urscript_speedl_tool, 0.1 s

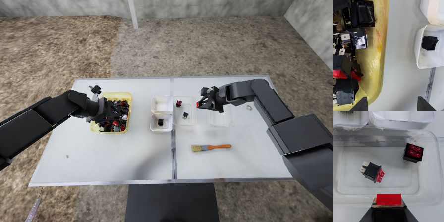R 155 524 330, -62 76 18, 7 -17 98, 23. L -215 493 259, 53 83 15, 83 -55 12, 41. Base. Camera 640, -1 87 49, 100 1 0

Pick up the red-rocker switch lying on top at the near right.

speedl(in_tool([-0.075, 0.064, -0.050, -0.07, -0.14, 0.22]), a=5) # right
rq_move(206) # right
speedl(in_tool([0.019, -0.112, -0.018, 0.24, 0.03, -0.18]), a=5) # left
rq_move(148) # left
set_base([0.000, 0.000, 0.00])
